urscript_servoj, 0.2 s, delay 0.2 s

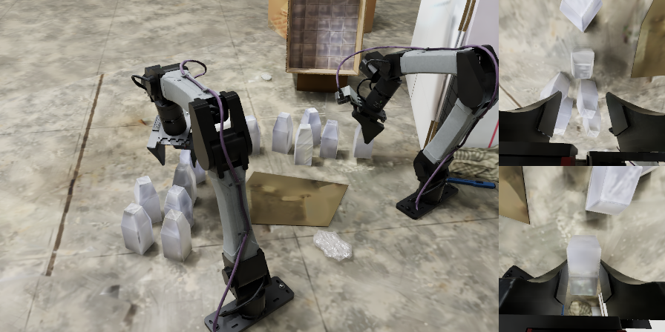R joints -5 74 53 -54 -19 -50, 241 -301 99, 28 30 -91, 73 -68 0, 48. L joints -6 107 102 -70 13 38, 380 257 159, 23 -24 -94, -71 -71 1, 79. Camera -499 677 836, 65 -48 -59, -59 -81 0
servoj([-0.0939, 1.2842, 0.9302, -0.9452, -0.3371, -0.8702]) # right
rq_move(113) # right
servoj([-0.0970, 1.8708, 1.7788, -1.2196, 0.2222, 0.6618]) # left
rq_move(24) # left

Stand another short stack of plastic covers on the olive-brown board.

servoj([0.1027, 1.1675, 0.8997, -0.9695, -0.2789, -0.6723]) # right
rq_move(240) # right
servoj([-0.1175, 1.8977, 1.6158, -1.0239, 0.2139, 0.6394]) # left
rq_move(26) # left
